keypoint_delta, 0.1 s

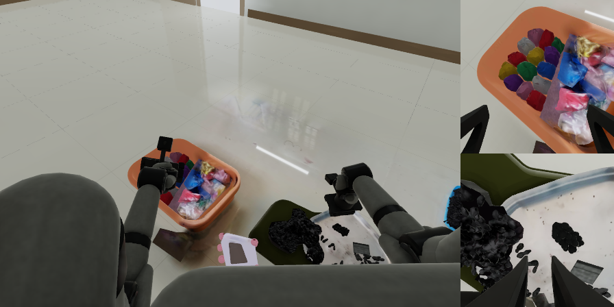R 369 730 415, 4 99 11, 99 -5 10, 22. L -233 610 527, -14 66 74, 98 22 -1, 89. Base. Camera 972, 0 72 70, 100 0 0

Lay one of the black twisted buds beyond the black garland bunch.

R510517493496501474505501475 L500500500496499500505501500 B500500500
